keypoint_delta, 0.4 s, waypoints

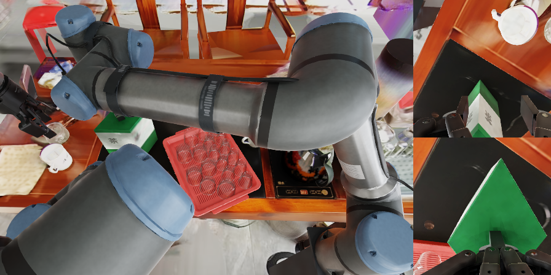R -271 559 469, -1 100 -1, -54 0 84, 0. L -441 515 396, 15 98 10, -53 -1 85, 59. Camera 753, -1 82 57, 100 1 0

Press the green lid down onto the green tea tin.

R500490500503501500503501500 L500500500498500504502500496
